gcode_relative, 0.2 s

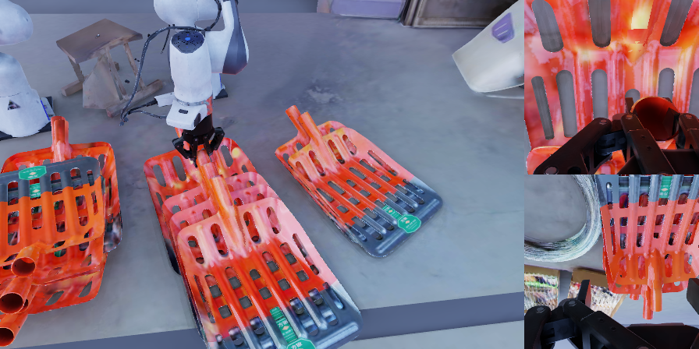R 346 -362 398, 49 -2 -87, 0 100 -2, 88. L 500 160 112, -2 1 -100, -6 100 1, 29. Camera 1268 -22 809, -65 31 -69, 40 92 4

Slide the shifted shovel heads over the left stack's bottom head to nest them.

T2 G91 G1 X-27.7 Y-1.2 Z-0.6 A0.1 B-0.1 C0.2 S0.4
